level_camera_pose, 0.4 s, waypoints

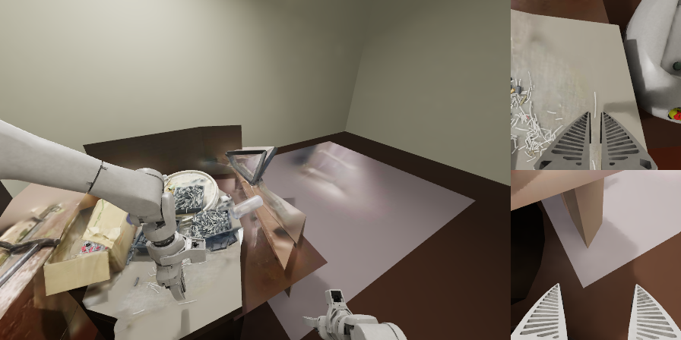R 242 850 391, -2 87 50, 100 2 0, 119. L -228 642 368, 0 100 0, 22 0 -98, 17. Base. Camera 698, 0 49 87, 100 0 0
R560712348498587550600502500119 L443660342500600500522500402017 B500500500

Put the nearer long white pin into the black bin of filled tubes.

L444666342500600500522500402013
